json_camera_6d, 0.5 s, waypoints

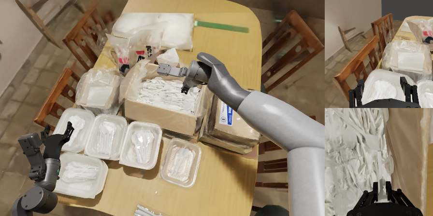R 100 -101 808, -9 4 100, 29 -95 7, 15. L -387 69 656, -17 -77 62, 98 -17 5, 72. Camera 803, 0 -41 -91
{"right": {"position": [0.100, -0.101, 0.808], "rotation": [-0.953, -0.295, -0.070, 0.291, -0.954, 0.067], "gripper": 0.015}, "left": {"position": [-0.387, 0.069, 0.656], "rotation": [-0.065, -0.619, -0.783, 0.984, -0.170, 0.053], "gripper": 0.072}}

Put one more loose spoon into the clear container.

{"right": {"position": [0.096, -0.100, 0.841], "rotation": [-0.944, -0.324, -0.065, 0.316, -0.943, 0.107], "gripper": 0.015}, "left": {"position": [-0.387, 0.069, 0.656], "rotation": [-0.065, -0.619, -0.783, 0.984, -0.170, 0.053], "gripper": 0.072}}
